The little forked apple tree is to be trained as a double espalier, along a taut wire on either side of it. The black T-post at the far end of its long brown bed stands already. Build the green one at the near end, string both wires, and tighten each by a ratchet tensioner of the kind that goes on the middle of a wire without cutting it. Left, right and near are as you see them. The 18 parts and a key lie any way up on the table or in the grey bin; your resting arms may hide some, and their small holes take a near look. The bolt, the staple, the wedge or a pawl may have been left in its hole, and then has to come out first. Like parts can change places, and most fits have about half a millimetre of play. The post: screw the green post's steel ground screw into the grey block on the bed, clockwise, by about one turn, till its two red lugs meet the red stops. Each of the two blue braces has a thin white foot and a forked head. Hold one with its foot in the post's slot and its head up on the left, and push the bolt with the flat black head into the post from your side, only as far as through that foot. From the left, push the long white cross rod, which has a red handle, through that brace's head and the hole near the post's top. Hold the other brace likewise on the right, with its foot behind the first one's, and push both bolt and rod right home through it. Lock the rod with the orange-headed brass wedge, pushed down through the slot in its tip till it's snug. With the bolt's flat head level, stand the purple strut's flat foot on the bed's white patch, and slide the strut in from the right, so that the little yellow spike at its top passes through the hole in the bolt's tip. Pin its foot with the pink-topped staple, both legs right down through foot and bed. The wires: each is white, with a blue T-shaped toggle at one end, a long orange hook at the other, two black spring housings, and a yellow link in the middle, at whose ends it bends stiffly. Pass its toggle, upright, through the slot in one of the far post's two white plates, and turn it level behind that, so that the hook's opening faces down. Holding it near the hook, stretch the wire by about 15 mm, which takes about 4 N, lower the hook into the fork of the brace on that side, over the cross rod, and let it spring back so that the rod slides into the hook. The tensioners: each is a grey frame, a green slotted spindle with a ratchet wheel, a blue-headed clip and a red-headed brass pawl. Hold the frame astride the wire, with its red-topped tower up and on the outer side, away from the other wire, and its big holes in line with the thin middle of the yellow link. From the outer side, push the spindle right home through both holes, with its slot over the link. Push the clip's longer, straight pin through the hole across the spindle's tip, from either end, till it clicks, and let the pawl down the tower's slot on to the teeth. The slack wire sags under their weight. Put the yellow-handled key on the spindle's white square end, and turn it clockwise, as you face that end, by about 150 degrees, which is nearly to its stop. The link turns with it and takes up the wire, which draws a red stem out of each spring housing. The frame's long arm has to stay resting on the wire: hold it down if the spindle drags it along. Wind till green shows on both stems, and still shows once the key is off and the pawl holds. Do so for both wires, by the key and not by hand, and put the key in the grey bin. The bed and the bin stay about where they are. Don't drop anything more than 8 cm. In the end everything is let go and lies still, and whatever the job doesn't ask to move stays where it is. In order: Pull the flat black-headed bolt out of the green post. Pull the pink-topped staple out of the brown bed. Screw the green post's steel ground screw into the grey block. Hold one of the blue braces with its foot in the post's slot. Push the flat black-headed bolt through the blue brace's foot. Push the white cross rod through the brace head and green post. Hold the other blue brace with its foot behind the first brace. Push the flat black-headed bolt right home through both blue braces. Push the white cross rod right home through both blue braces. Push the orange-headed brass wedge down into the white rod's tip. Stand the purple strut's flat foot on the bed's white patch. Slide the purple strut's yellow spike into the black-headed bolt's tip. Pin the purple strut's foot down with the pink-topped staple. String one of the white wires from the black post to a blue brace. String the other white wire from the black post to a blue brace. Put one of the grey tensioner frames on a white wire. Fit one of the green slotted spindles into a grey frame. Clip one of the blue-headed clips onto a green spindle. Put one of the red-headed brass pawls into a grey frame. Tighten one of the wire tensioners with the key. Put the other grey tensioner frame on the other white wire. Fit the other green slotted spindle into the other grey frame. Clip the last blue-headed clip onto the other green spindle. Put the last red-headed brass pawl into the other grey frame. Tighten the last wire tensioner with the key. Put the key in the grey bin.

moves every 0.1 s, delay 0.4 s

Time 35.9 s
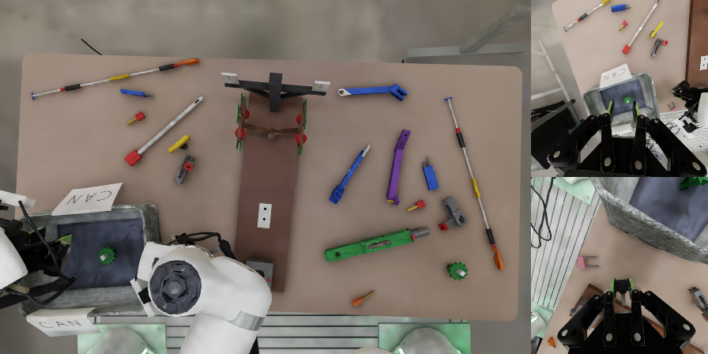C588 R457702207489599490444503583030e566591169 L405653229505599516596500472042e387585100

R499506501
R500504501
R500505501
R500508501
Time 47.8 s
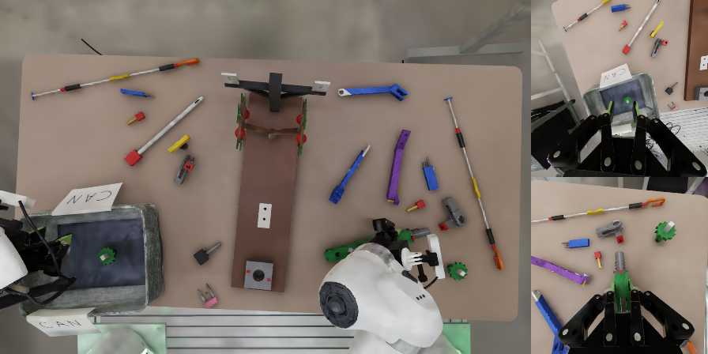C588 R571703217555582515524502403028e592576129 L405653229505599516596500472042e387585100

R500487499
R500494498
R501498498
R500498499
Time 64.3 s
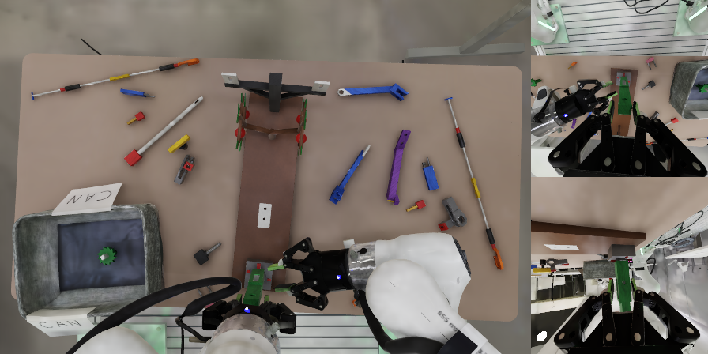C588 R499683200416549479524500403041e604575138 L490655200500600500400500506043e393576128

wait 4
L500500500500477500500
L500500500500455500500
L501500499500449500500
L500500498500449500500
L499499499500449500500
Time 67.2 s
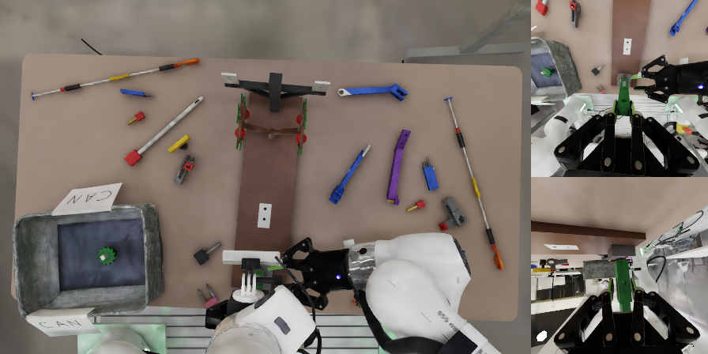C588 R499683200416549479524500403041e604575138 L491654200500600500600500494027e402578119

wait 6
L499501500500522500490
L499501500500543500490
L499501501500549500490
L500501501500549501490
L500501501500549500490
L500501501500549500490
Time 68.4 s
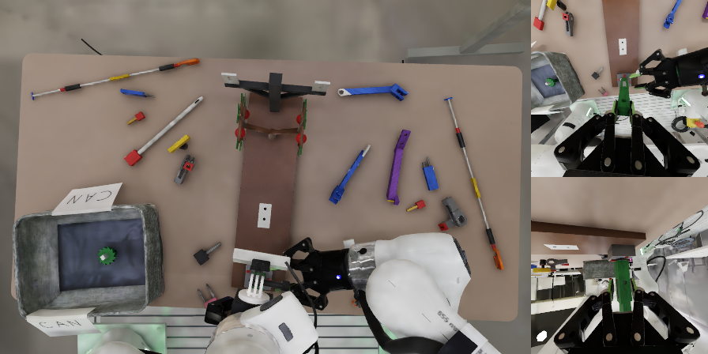C588 R499683200416549479524500403041e604575138 L490654200501600500593499462027e401578120

L500501502500549500490
L501501501500549500490
L500501501500532500490
L500501502500515500490
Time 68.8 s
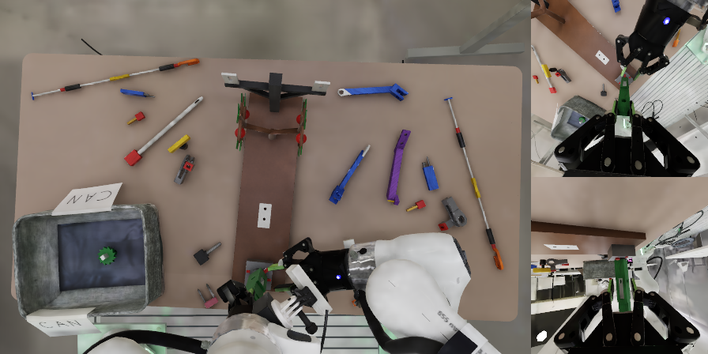C588 R499683200416549479524500403041e604575138 L490654200500600500542500409027e398577123

L500501501500511500490
L500501501500511501490
L500501501500506500490
hold
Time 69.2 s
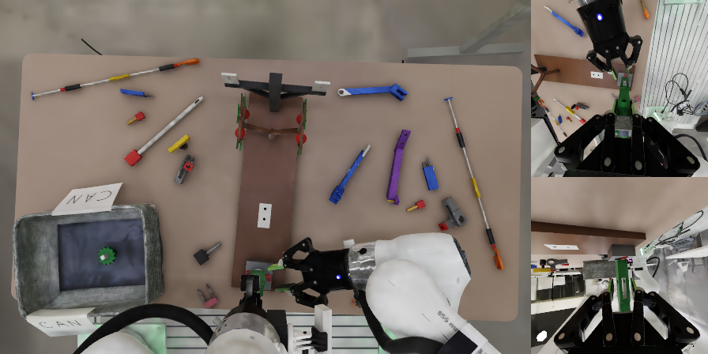C588 R499683200416549479524500403041e604575138 L490654200501600500491500400027e396577125

hold
hold
hold
hold
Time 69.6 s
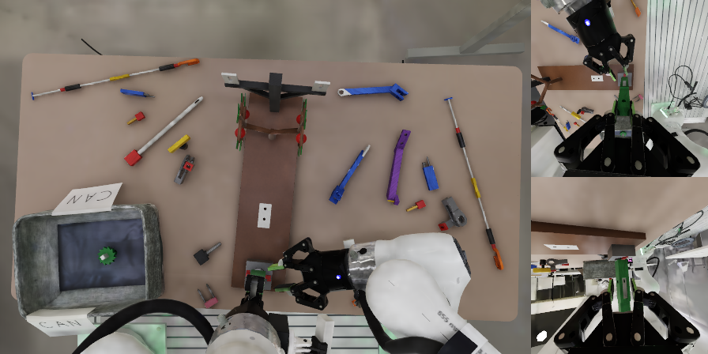C588 R499683200416549479524500403041e604575138 L490654200500600500484500401027e396577125

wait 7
L501501501500500500515
L501501501500500500515
L501501501500500500515
L502499502500500500509
L502497501
L501498500
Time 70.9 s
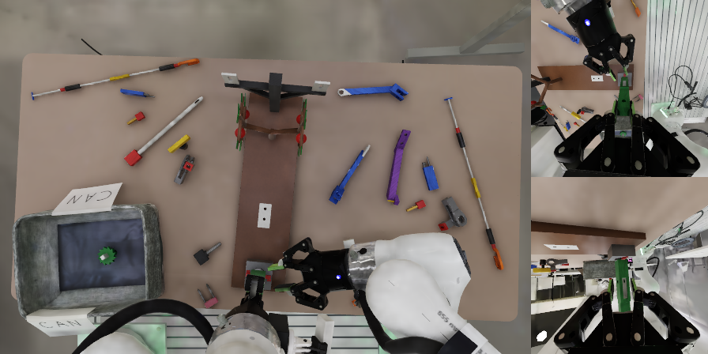C588 R499683200416549479524500403041e604575138 L490655200500600500484500401038e396576125

hold
hold
hold
hold
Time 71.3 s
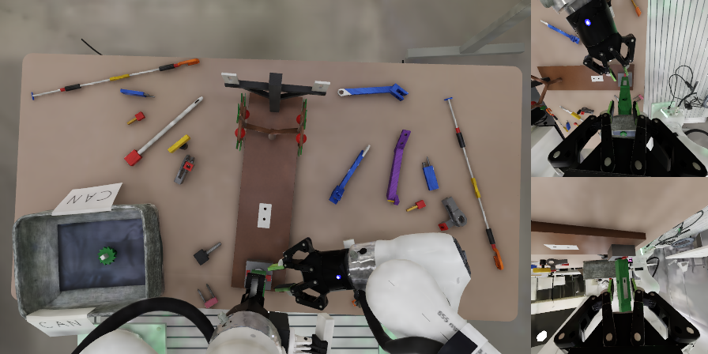C588 R499683200416549479524500403041e604575138 L490655200500600500484500401042e396576125

hold
L500493500
L500486500
L499479499
L499478499
L499487499
L499496499
L499502499
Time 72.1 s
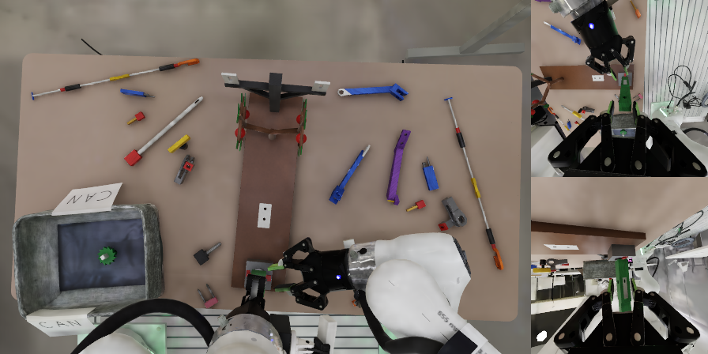C588 R499683200416549479524500403041e604575138 L491650200500600500484500401042e396576126

hold
hold
hold
R504498501500500499494 L499496500
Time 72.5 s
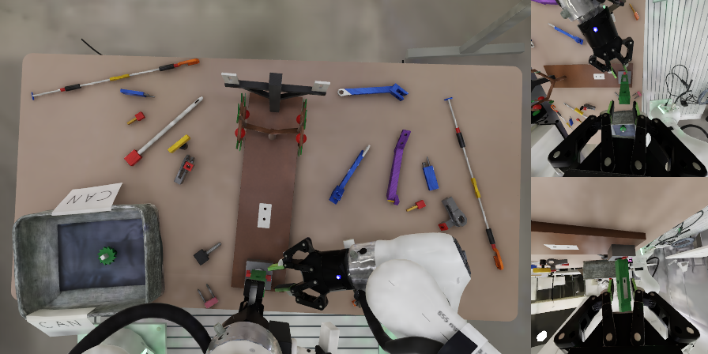C588 R499683200416549479524500403041e605575138 L490647200500600500484500401042e396576125

R508496503501500498494 L498492501
R513496508505497493500 L486492504500494499500
R514498510509495488500 L476495507500489499500
R512501511510494486500 L467500509501486499500
R510501511509494486500 L467503508501485498500
R509502508506496491500 L478503506501490499500
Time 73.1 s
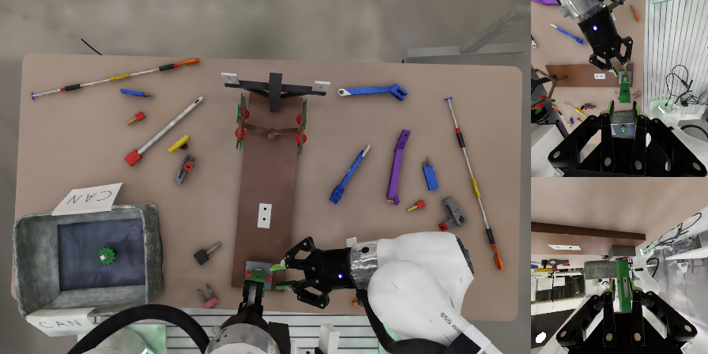C588 R502683202418553479526502403034e605575137 L489644201500600500488500401042e395577124

R510501510506497490500 L477504507501490498500
R510503510508496489500 L474504508501486498500
R508501509507496490500 L475504508501489498500
R507500508507496491500 L476503506501490499500
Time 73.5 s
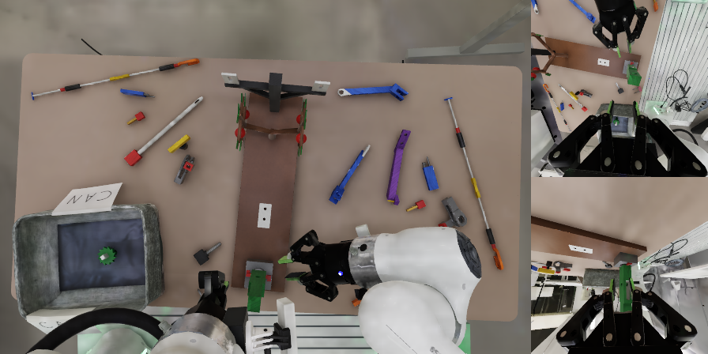C588 R506683206431570480535508407034e606575135 L476644205502600502508502400042e391578118

R511503511508495489500 L475504507501486499500
R509502510507497490500 L475504508501489499500
R506500509507497490500 L474503507501490498500
R510503512509495488500 L474504507501487498500
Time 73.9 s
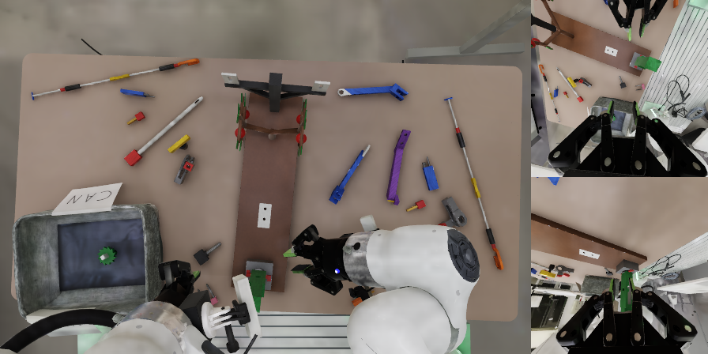C588 R511684210444581484543512411034e605575134 L465646209504600504528502404042e388580112

R508502510507497490500 L475503508501489499500
R506501510507497491500 L475503507501489499500
R511503512508495489500 L474503508501487499500
R509502511507497489500 L475504508501490499500
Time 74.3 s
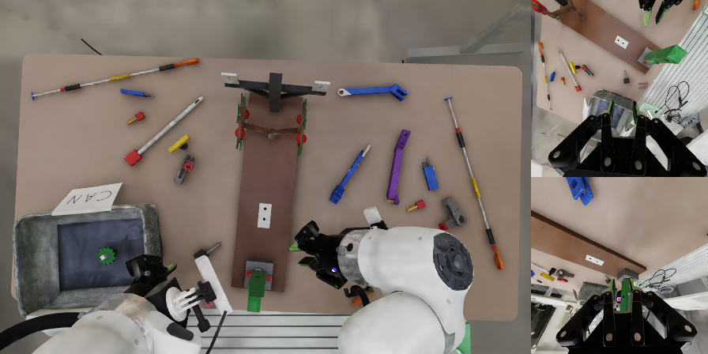C588 R514685214457590489551514415034e604575133 L455647212505600505543502410042e387581108

R505501509507497490500 L474504507501489499500
R509501512509495489500 L474504508502486499500
R509501511507497491500 L475503508502489499500
R506501509507497491500 L474503507501490498500
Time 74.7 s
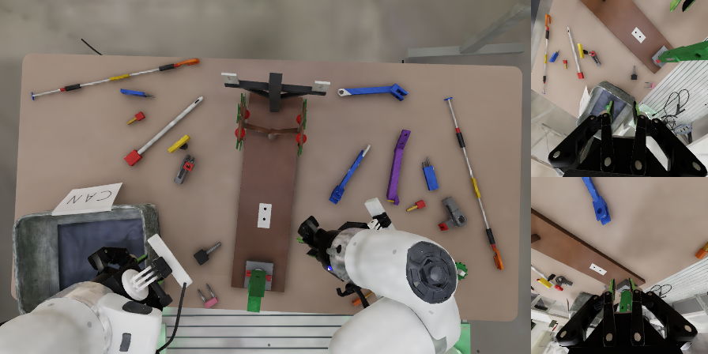C588 R517686217471595496557514419034e602575133 L444648216506600507558502419042e387583104

R510502512508495489500 L474503508501487499500
R508501511508496490500 L475503508501489499500
R506501509507497490500 L475503507501489499500
R510502512509496489500 L473503508501487499500
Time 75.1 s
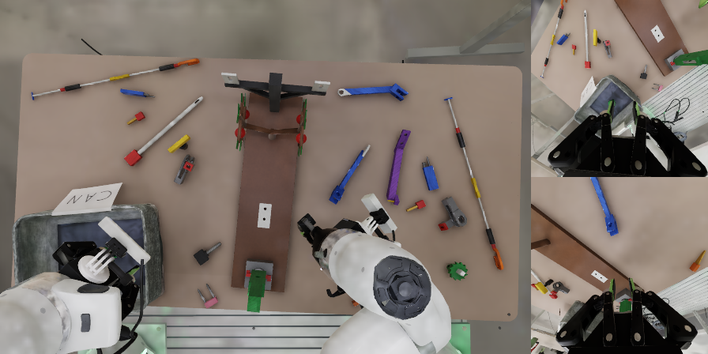C588 R520687221483599503564514424034e599575133 L435649219506599510571502430042e388585100

R508501511508497490500 L474503508501490499500
R506501509507496491500 L475504507501489499500
R508501512508495489500 L475503507502487499500
R507501511508497491500 L475503507501490500500
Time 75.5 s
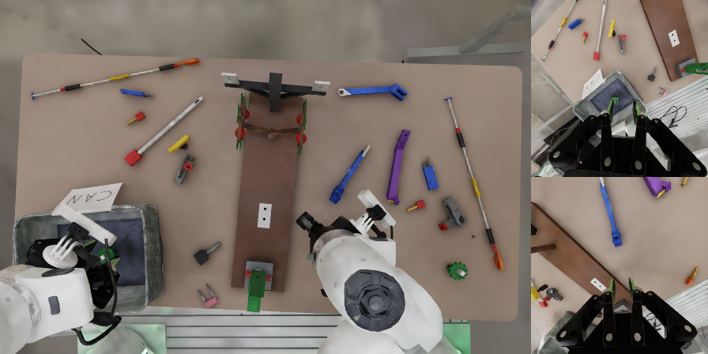C588 R524688226499599514571510431034e597575134 L423650223506599512584502445042e389585099

R506502510508497491500 L479503506501491499500
R508502511508496490500 L484502506501491499500
R507502510508497490500 L484502506501493500500
R504504508506497493500 L488502504500496500500
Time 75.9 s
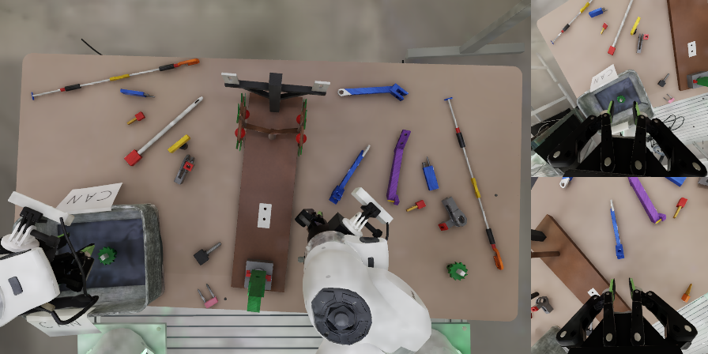C588 R527689229512596524577507436034e595575135 L412652227506599514592501460042e391586098

R506503510505497494500 L493501503500497500500
R506504510505498495500 L494501503500497500500
R503505506504498496500 L494501503
R501501504503499498500 L497501502500499500500
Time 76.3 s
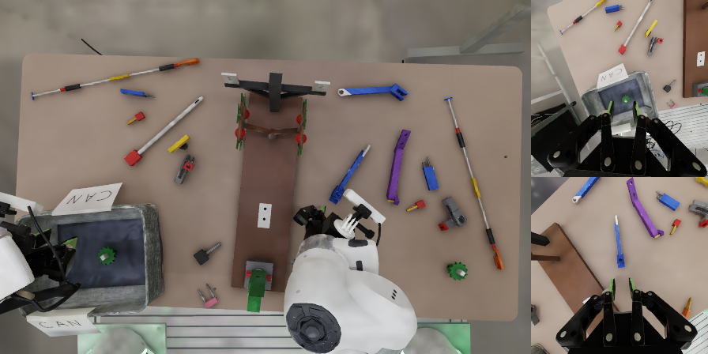C588 R531690233523591534581501441034e592576138 L407653229505599516595500470042e393585098

R501502503 L499500501
R501504503 L499500501
R501506504
R501506503
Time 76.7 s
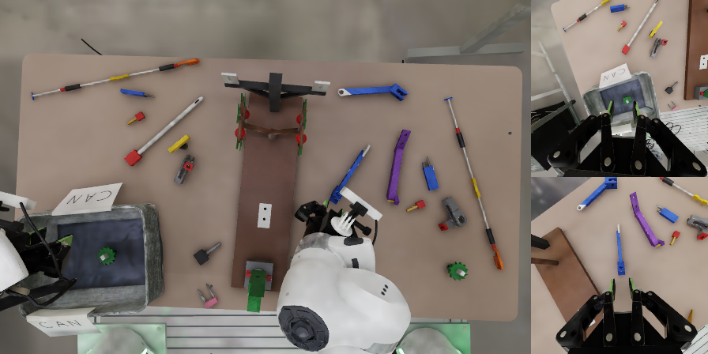C588 R532692235527588538582499443034e590576139 L405653229505599516596500472042e393585099

R500503502
hold
hold
hold
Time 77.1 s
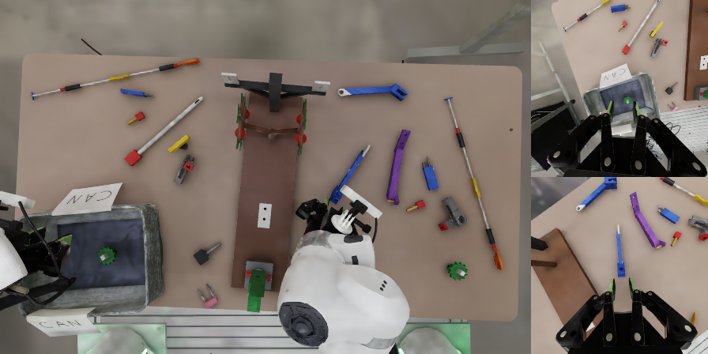C588 R533694236527588538582499443034e590576140 L405653229505599516596500472042e393585099

hold
hold
hold
hold
hold
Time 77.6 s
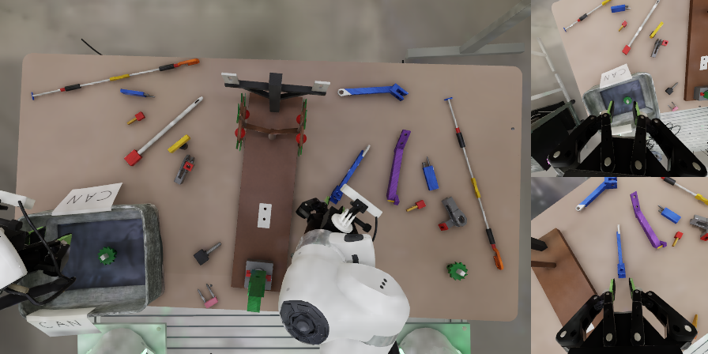C588 R533694237527588539582500443034e590576141 L405653230505599516596500472042e393585099

R503507503
R506514506
R507520509
R505520510
R503514508
R502509506
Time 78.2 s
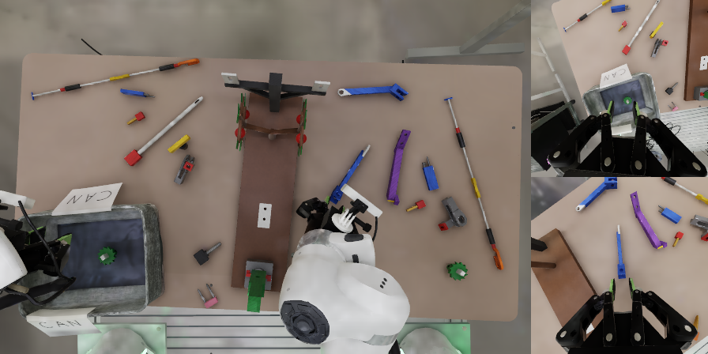C588 R535698238527588539582500443034e589576143 L405653230505599516596500472042e393585099

R501502503501500500466
R500500501501500500466
R500500500500500500469
R500500500500500500479
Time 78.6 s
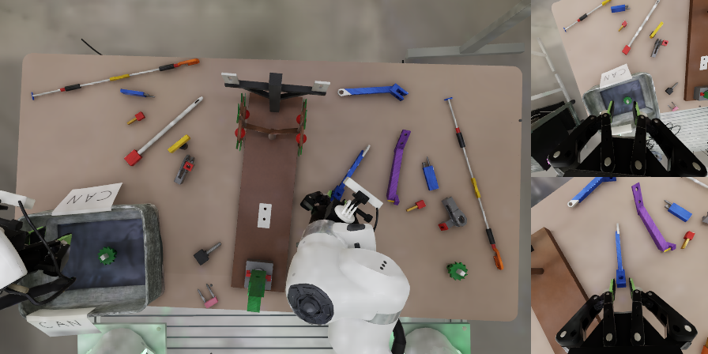C588 R536703240527588539582500443034e587577147 L405653230505599516596500472042e393585099

R500500500500500500479
R500500500500500500479
hold
hold
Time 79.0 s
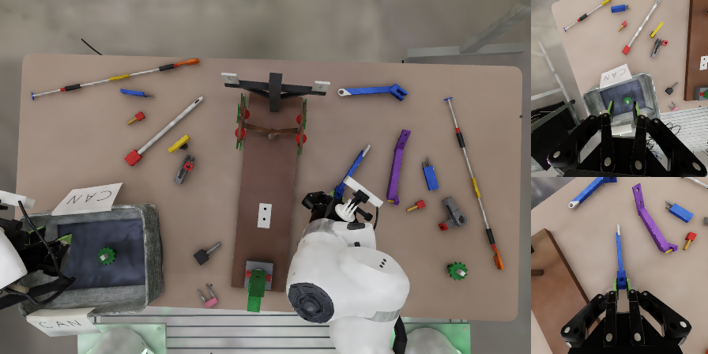C588 R536703241527588539582500443021e588577146 L405653230505599516596500472042e393585099

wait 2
R500495500
R500490500
R500483499
R501480499
R501480499
R501481500
R500489499
R500496499
hold
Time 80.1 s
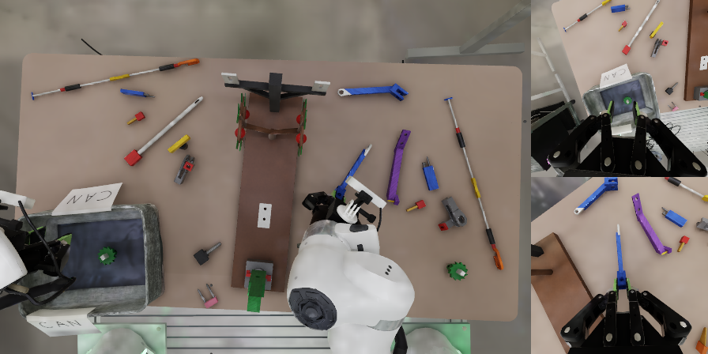C588 R536696241527588540582501443021e589576143 L405653230505599516596500472042e393585099

hold
hold
hold
R492493498500503503490
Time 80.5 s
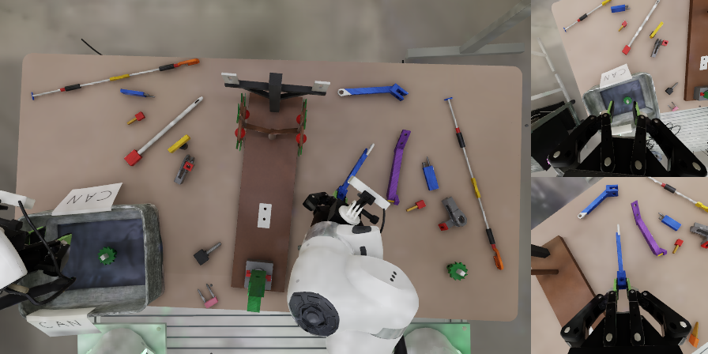C588 R536693241527588540582500443021e590576141 L405653230505599516596500472042e393585099

R483486497500507506490
R473478494500510509490
R470474492499512510490
R467472491499513512490
R467471492498513512490
R466472491498513512490
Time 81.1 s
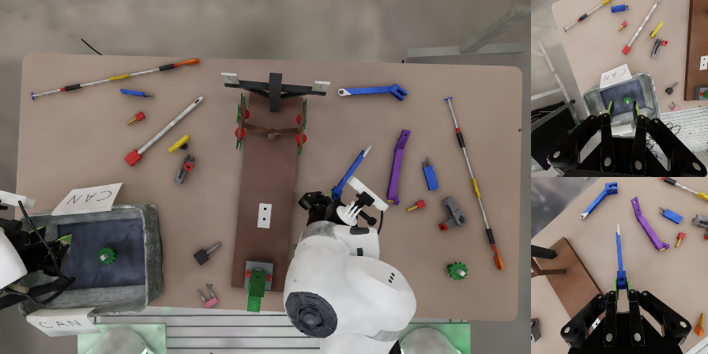C588 R530688240523590538576508436021e590576140 L405653230505599516596500472042e393585099

R466472490497513512490
R465474489497513511490
R464476488496513511490
R466480486496512510490
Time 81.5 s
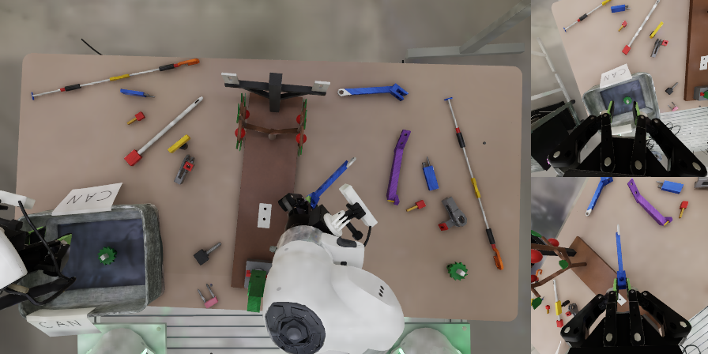C588 R515677237513594533560519422021e590576139 L405653230505599516596500472042e393585099

R469483485495510510490
R477488488496508508490
R476490486496508507490
R474491484496509508490
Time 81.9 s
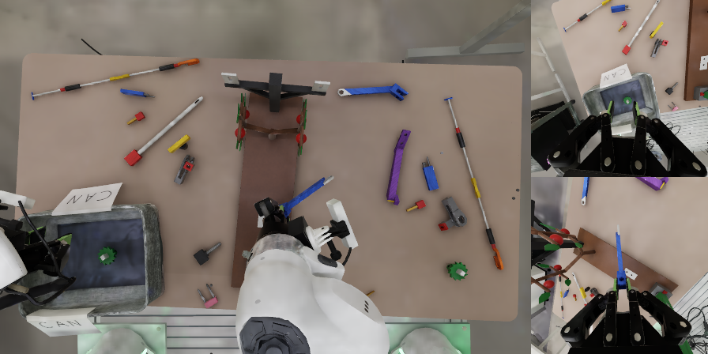C588 R500666233502596527540524411021e589576139 L405653230505599516596500472042e393585099

R474491483496508507490
R477492483495508507490
R475493481494509508490
R475494480494507507490
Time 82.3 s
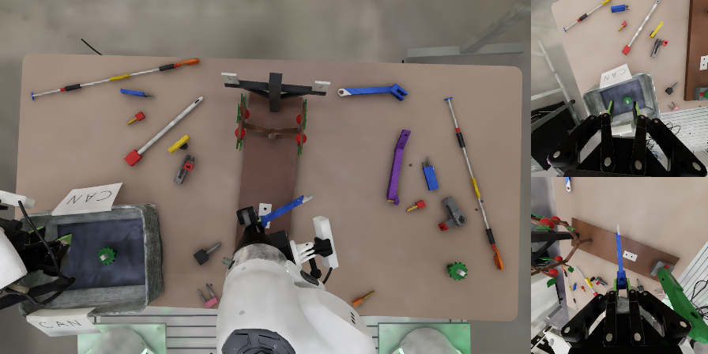C588 R489661227493597522525523406021e587576140 L405653230505599516596500472042e393585099

R476495481495507507490
R474496480494509508490
R475496480494507507490
R478495480494507506490
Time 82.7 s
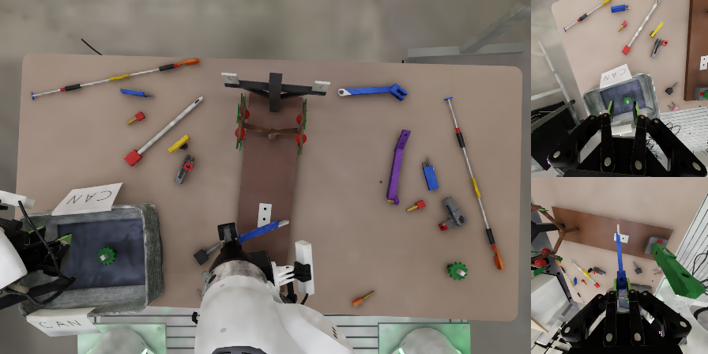C588 R477658219484597515509517402021e586576141 L405653230505599516596500472042e393585099

R479495482494507506490
R480496483494506506490
R487498488496504504490
R491498490497502503490
